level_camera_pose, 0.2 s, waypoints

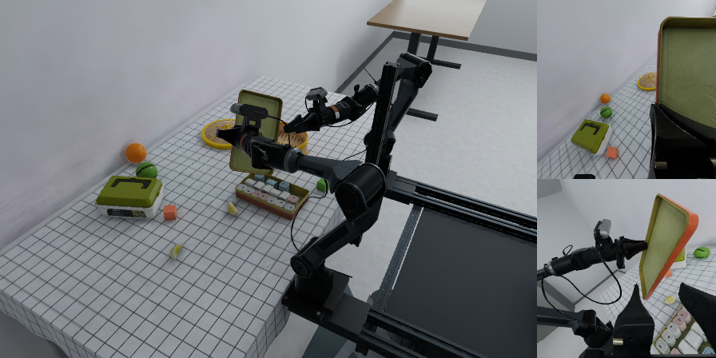R 77 595 1018, -86 7 -50, -41 47 78, 58. L -88 568 953, -36 26 89, 90 35 26, 2. Camera 875, 0 61 79, 100 -1 0
R519649505414507450459547578058 L478642488464526589590535526002

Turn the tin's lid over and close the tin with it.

R520649504414507449458547578059 L480638488465522591590535526000
